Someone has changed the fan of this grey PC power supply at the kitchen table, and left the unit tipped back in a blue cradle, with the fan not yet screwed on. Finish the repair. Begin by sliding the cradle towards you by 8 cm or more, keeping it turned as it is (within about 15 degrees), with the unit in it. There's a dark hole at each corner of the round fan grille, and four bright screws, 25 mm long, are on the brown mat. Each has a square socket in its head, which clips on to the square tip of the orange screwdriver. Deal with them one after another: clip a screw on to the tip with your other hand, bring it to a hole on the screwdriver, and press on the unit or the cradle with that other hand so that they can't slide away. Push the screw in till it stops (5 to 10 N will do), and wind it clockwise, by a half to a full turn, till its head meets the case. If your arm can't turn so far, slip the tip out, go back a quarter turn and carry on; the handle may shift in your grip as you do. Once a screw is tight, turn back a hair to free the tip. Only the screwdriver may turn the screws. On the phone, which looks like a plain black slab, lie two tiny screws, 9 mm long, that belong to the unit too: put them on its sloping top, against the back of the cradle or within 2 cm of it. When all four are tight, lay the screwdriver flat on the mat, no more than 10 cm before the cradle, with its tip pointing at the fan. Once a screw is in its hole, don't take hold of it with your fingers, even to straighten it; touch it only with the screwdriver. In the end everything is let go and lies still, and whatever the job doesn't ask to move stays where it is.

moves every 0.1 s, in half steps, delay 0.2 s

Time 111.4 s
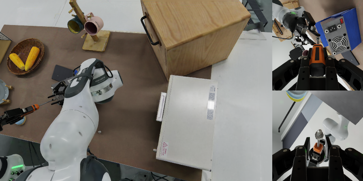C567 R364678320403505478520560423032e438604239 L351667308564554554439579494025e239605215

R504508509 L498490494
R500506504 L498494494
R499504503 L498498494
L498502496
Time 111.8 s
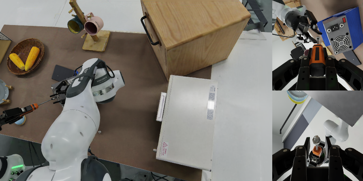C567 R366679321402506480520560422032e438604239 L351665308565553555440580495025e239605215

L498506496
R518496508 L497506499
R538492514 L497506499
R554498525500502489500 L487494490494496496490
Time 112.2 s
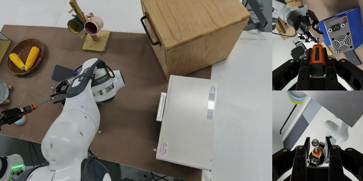C567 R366679321402506480520560422032e439604239 L351665308565552555440580494025e238605214

R559504534500502478500 L476482479490492491490
R553514545500504468468 L468460470483488485490e492528443
R543524552500506459468 L457442464478484483490e495536429
R529526555503508454469 L452422468475482482490
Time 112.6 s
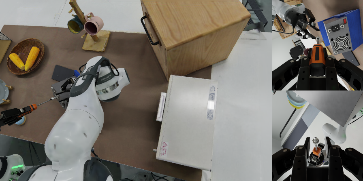C567 R374681325403515482523558422031e440604238 L350664306565552555444582489025e238607211

R520526554502510452486 L454410471475482482490
R510526556502510452500 L465412473478484483490
R505526559501510450500 L476418478479486485490
R501530560501512450500 L487446484453466465490
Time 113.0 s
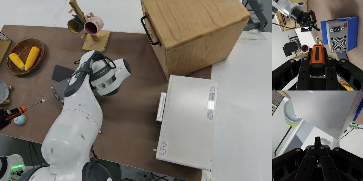C567 R380687334408538488532552421000e439604237 L344653302566551555455585474025e237611203

R500530563502512452500 L494470492428448445490
R499532561502512452500 L498488494409434431490
R501532560503514454500 L498496496400428424490
R496538554502512458500 L498498496396426420490
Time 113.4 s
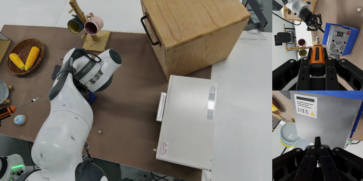C567 R381693343421561494540544420000e436604237 L342647300566550556487581443025e237613200

R491542547501510465500 L498496496392424417490
R481552527500506478500 L498496496392422417490
R474560511497504488500 L495498498392422417490
R477552503 L484524509414436434490
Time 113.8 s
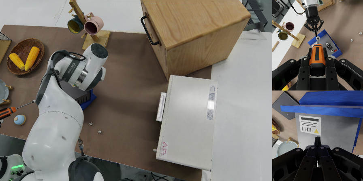C567 R381697349435576501543538418000e434604237 L342647300566550556542537417025e237613200

R483540496 L473550520437454452490
R488526496 L462572529456466466490
R490516496 L457580537464470471490e485504500
R489514494 L460574534470476475490e484502502
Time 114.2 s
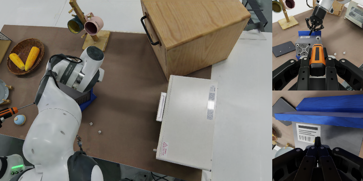C567 R379703349436577501544537418000e433605239 L340652302565552556568492428025e237613199

R489514494 L462574533476478478490
R486516493 L461572536478478479490
R486514493 L465566532481482480490
R486516493 L472560522483486481490
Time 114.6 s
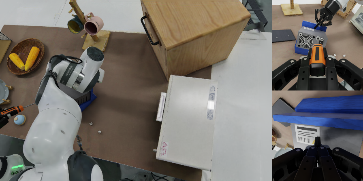C567 R379704349436577501544536418000e433605240 L334664308563552557576474441025e234613201

R484516492 L479556517484488483490
R483516490 L481554517485490485490
R480516489 L482552518485490485490
R484514492 L482552520485490485490
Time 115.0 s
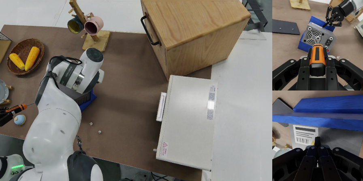C567 R379705348437578500544536418000e433605240 L329674312562552559579462451025e227613205

R484514492 L484554519485490485490
R483512490 L486554519485490485490
R483512490 L487550516486492486490
R483512490 L491538510490496491490
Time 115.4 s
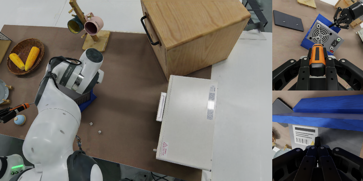C567 R379705348437578501544536418000e432605240 L325682316561551560578451461025e218614213

R483512490 L496530510493498494490
R485512489 L499522513498500494490
R485512489 L502518514498500496490
R485512489 L505516511498500494490
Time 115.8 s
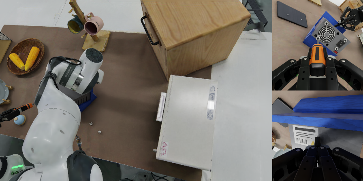C567 R378705349437578501544536418000e432605240 L323688318561552560578446468025e210615221

R487514488 L506514508
R487514488 L505510507
R487514488 L507506506
R487514488 L509502507
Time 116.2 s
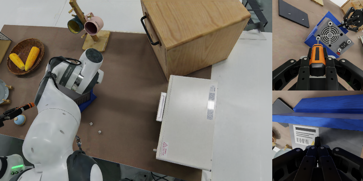C567 R378705349437578501543537418000e432605240 L323691320561552560577444470025e206616226

R487514488 L512502508
R487514488 L513502510
R487514488 L512502508
R487514488 L509500507
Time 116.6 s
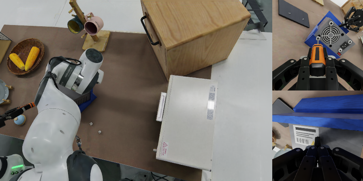C567 R378705349437578501543537418000e432605240 L324692320561551560577444470025e205616229

R487514488 L507498506
R487514488 L505496507
R487514488 L503496507
R487514488 L503496507
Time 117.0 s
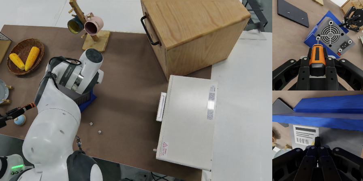C567 R378705349437578501543537418000e432605240 L325692320561551560577444470025e204616230

R487514488 L505496507
R487514488 L504496505
R487514488 L503498503
R487514488
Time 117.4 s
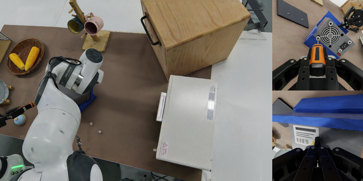C567 R378705349437578501543537418000e432605240 L325692321562551560576443469025e204616231

R487514488
R487514488 L500504500
R487514488 L500504500
R487514488
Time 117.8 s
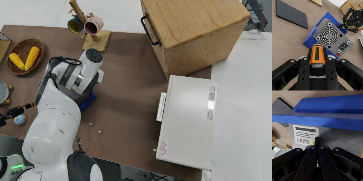C567 R378705349437578501543537418000e432605240 L325692321562550560576443469025e204616232

R487514488
R487514488
R487514488
R487514488
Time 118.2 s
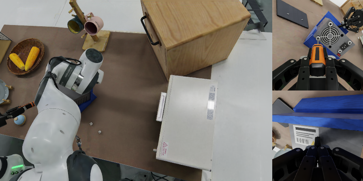C567 R378705349437578501543537418000e432605240 L325692321562551560576444469025e204616232

R487514488 L501500497
R487514488 L501502497
R487514488 L501504497
R487514488 L502506499
R487514488 L501506502
R487514488 L502506504
R487514488 L502506506
R487514488 L503506507e488508518
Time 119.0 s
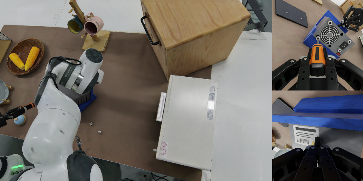C567 R378705349437578501543537418000e432605240 L326693321563551559576443468025e204616233

R487514488 L504506509e486508519
R487514488 L502506510
R487514488 L501506508
R487514488 L503506507
